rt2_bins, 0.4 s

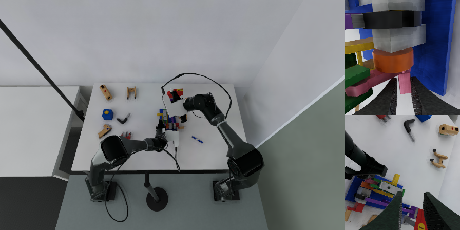R 324 -33 265, 30 59 -75, 74 36 57, 26. L 336 18 37, 73 4 -68, -68 -4 -73, 19. Camera -120 -36 980, 50 -1 -87, 0 -100 1

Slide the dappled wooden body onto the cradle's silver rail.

0 123 120 129 134 133 122 184 122 128 132 128 128 128 206
